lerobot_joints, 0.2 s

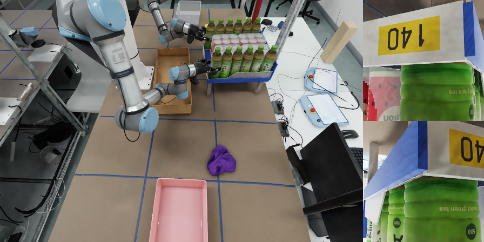R joints 28 -65 85 -6 56 211, 592 -137 242, 87 47 -16, -48 88 0, 82. L joints -25 -111 -90 -173 -47 -213, 569 190 240, 92 -36 -15, 37 93 0, 83. Camera 436 -1129 1015, -5 58 -81, 100 5 -3
{"right_j1.pos": 28.4, "right_j2.pos": -64.7, "right_j3.pos": 84.9, "right_j4.pos": -5.5, "right_j5.pos": 56.2, "right_j6.pos": 210.7, "right_grip.pos": 94, "left_j1.pos": -25.5, "left_j2.pos": -111.0, "left_j3.pos": -89.5, "left_j4.pos": -172.6, "left_j5.pos": -46.5, "left_j6.pos": -213.3, "left_grip.pos": 95}

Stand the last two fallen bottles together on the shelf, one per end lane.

{"right_j1.pos": 28.3, "right_j2.pos": -65.0, "right_j3.pos": 85.3, "right_j4.pos": -5.7, "right_j5.pos": 56.2, "right_j6.pos": 210.7, "right_grip.pos": 94, "left_j1.pos": -25.3, "left_j2.pos": -110.8, "left_j3.pos": -89.8, "left_j4.pos": -172.6, "left_j5.pos": -46.3, "left_j6.pos": -213.3, "left_grip.pos": 94}
